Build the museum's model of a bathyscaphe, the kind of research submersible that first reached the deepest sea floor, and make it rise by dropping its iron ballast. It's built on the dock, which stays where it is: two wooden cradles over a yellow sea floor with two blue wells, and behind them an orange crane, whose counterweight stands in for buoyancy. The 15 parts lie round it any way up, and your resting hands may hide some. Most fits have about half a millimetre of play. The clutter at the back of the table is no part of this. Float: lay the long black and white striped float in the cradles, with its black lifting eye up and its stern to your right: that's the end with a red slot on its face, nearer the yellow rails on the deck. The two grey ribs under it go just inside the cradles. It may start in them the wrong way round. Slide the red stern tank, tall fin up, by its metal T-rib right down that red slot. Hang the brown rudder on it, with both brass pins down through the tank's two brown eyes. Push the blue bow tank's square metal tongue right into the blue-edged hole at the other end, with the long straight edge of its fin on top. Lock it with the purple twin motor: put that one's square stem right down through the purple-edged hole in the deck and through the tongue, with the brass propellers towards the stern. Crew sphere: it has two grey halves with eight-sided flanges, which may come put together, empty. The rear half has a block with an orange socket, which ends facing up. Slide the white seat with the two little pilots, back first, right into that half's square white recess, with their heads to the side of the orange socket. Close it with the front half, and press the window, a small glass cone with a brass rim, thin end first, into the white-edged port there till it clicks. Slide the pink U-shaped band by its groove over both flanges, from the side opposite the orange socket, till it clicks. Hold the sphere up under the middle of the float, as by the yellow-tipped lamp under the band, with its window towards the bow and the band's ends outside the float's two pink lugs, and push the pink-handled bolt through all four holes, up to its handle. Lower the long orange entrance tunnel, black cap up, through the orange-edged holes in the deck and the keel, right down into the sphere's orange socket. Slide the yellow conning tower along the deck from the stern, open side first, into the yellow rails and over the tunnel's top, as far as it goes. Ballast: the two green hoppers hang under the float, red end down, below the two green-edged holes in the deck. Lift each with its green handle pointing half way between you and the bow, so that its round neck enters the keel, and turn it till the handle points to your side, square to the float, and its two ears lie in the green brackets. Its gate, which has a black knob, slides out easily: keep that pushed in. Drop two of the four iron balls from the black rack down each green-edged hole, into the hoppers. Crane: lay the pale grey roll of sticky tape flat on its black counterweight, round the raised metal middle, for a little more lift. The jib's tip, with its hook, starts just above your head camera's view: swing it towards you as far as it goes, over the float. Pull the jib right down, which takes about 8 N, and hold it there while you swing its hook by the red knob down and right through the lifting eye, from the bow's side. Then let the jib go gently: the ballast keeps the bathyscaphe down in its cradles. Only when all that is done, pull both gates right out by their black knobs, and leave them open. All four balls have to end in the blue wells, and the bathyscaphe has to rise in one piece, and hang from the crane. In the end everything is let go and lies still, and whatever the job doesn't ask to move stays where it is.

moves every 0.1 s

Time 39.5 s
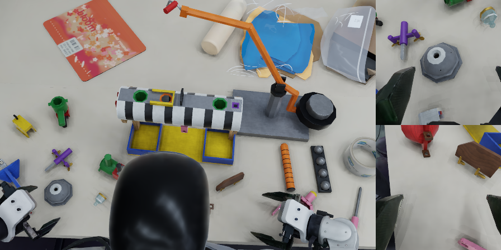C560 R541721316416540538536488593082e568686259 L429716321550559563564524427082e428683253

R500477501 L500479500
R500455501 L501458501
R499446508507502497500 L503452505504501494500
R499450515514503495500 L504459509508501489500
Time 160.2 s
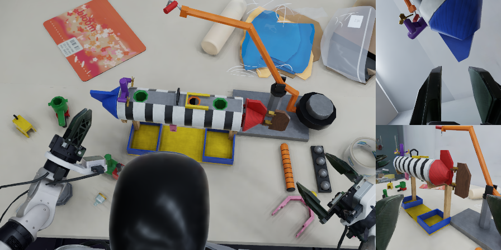C560 R561680327433479571572500569081e576671258 L453676357542466584451570552026e420677276

L490513497489495480500
L490513497489495480500
L491513496489495480500
L491513496488495480500
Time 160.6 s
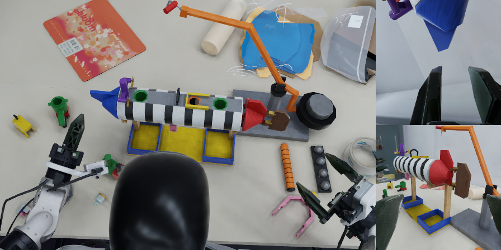C560 R561680327433479571572500569081e576671258 L449681356527470591466586538026e421680273

L491513496488495480500
L492512495488495480540
L492513495488496480540
L493512494487496480531
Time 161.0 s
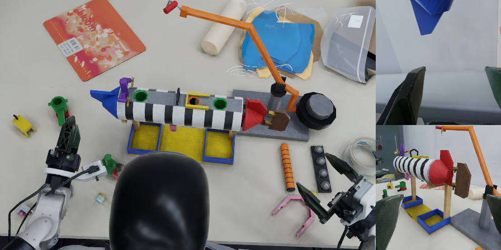C560 R561680327433479571572500569081e576671258 L445686355515480597485596523064e422681269

L494513494487497480512
L495512494487497480500
L495513494487497481500
L496513493487497481500e505505488
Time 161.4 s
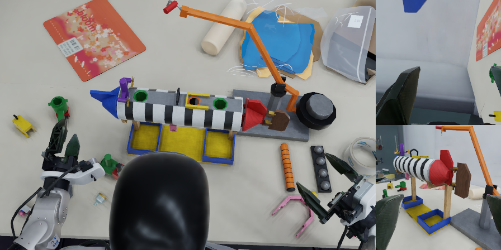C560 R561680327433479571572500569081e576671258 L442689354507491599504600508071e422681267

L497513492486497481500e505505488
L498512492486498481500
L499512492486498481500
L500514492486498481500
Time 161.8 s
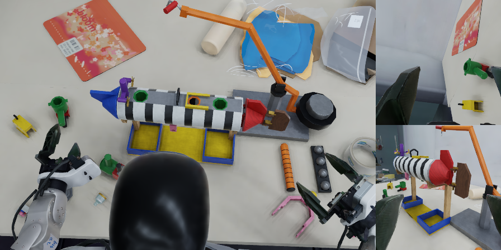C560 R561680327433479571572500569081e576671258 L440694352502510600529595490071e424683263

L501514492486498481500
L502515491486499481500
L503516491486499481500
L506517490486499481500
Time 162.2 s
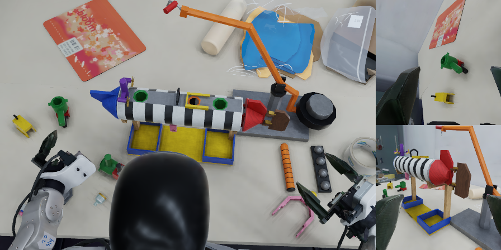C560 R561680327433479571572500569081e576671258 L440699350503526597549584476071e425684262

L507517490486499481500
L510517490486499481500
L511517491486500481500
L514519490486501480500
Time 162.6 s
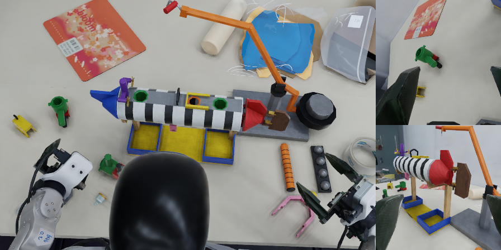C560 R561680327433479571572500569081e576671258 L443704347510540591567565464071e426686262

L515520490486501480500
L516521490486500480500
L518522489485501481500
L520522488486501482500
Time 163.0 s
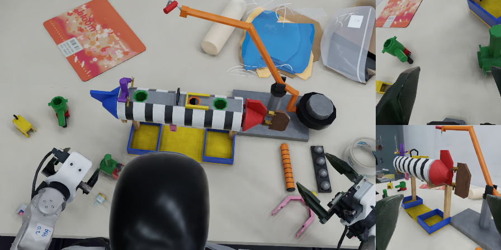C560 R561680327433479571572500569081e576671258 L448710344520551584579542456071e427688263

L520520489488501484500
L518518490490501486500
L516515490492502489500
L514513491493502491500
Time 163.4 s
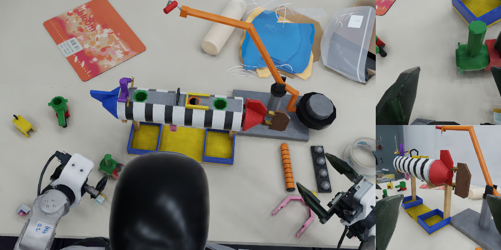C560 R561680327433479571572500569081e576671258 L452714342528555579584526452071e429690264

L513510492495502493500
L513509492495502493500
L512508492496502494500
L512508493496501494500
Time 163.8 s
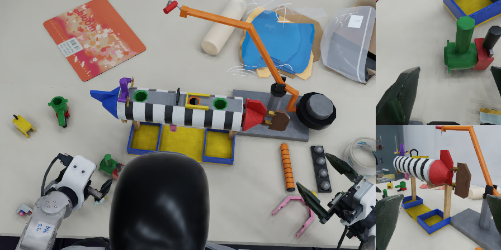C560 R561680327433479571572500569081e576671258 L455717341533557576585517450071e430691264

L512508493496501494500
L510507494496501495500
L507505495497502497500
L506503495
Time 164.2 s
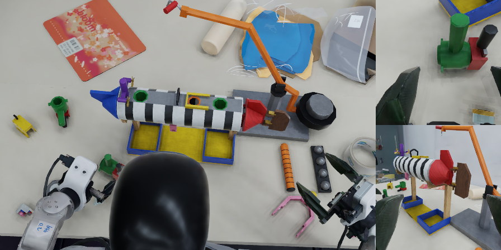C560 R561680327433479571572500569081e576671258 L456718340535557574586513450071e430692264

L506503495
L505502496
L505502496
L505502496
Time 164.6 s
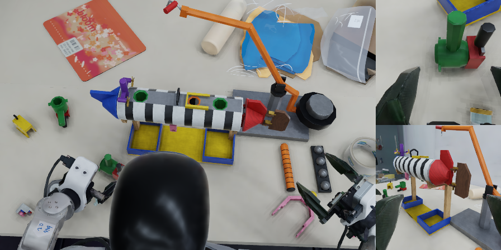C560 R561680327433479571572500569081e576671258 L457718340536558573585512449071e430692264

L504501497
L502500499
hold
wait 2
L503504505
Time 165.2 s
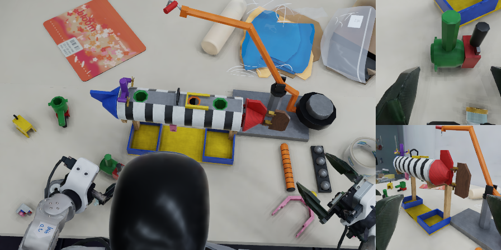C560 R561680327433479571572500569081e576671258 L458719339537558573585511448071e430692263

L505508511
L506512514
L505513513
L503510508
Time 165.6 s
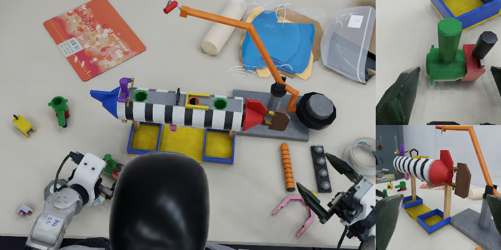C560 R561680327433479571572500569081e576671258 L461721344538557573585511448071e432695268

L501508507
L501507508
L502506509
L501504505
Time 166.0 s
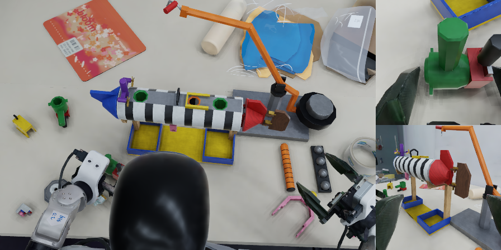C560 R561680327433479571572500569081e576671258 L462723346538558573585510448071e432696270

L500504505
L501504506
L502505508
L501505507
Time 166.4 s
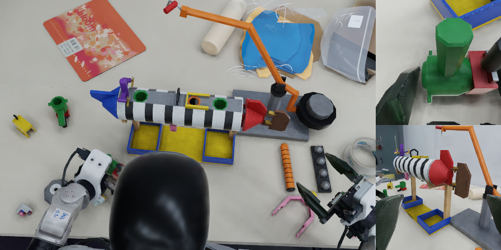C560 R561680327433479571572500569081e576671258 L462725347538558572585510448071e433697272

L500503505
L499501503
L499499502
L499499502
L499499502
L499499502
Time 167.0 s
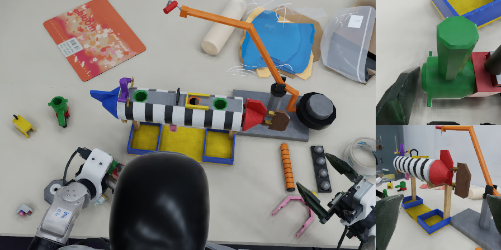C560 R561680327433479571572500569081e576671258 L463726348537558572585510448071e433697272

hold
hold
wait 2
L500500500500499501494
L500500500500499501494
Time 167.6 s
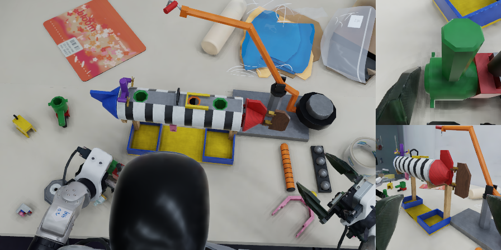C560 R561680327433479571572500569081e576671258 L462726348536558573585511449068e433697273

L501500500500500500488
L501499500500500500488
L501499500500500500488
L500500500500500500488
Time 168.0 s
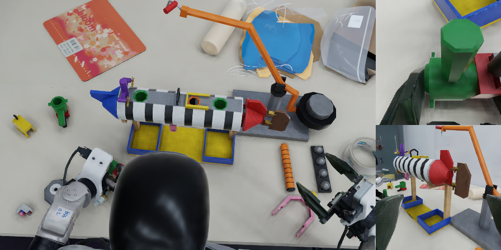C560 R561680327433479571572500569081e576671258 L462726348536558573585511449056e433697273

L500500500500500500488
L500500500500500500494
L500500500500500500494
L500500500500500500494
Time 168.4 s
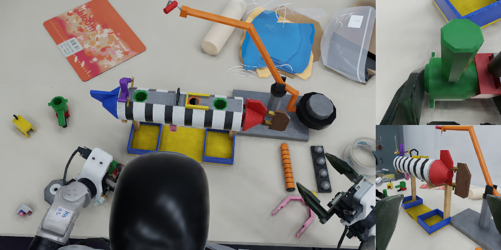C560 R561680327433479571572500569081e576671258 L462726348536558573585511449056e433697273

L500500500500500500504
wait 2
L501488500
L501476499
L504466496506503501500
L507464493511505502500
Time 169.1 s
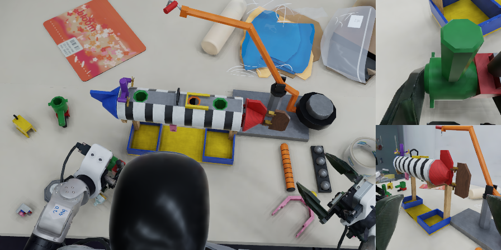C560 R561680327433479571572500569081e576671258 L463718347537556574584514447056e432696273

L513466491516508503500
L518466491519510503500
L520469490519512505500
L523471490519513505500
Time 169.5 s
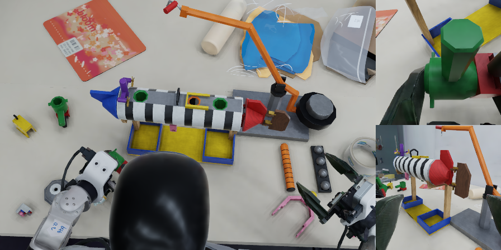C560 R561680327433479571572500569081e576671258 L469708344544542579577528442056e431694267

L526475489518514506500
L527479488517514506500
L528483487516515506500
L528486487515515506500
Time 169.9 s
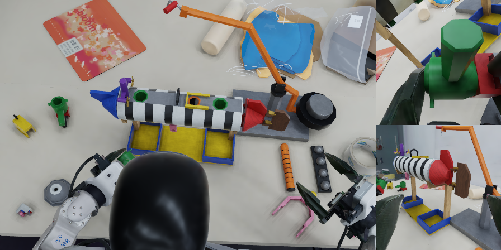C560 R561680327433479571572500569081e576671258 L478701340555530578564545438056e430692266

L529490487515516507500
L530493486514516507500
L530496486514516507500
L529500486513516507500
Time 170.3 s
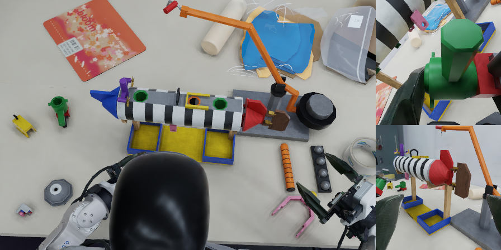C560 R561680327433479571572500569081e576671258 L488698336568521570548561436056e429691267

L529503486512517508500
L528506486512517508500
L526510487510516507500
L522511488508514506500
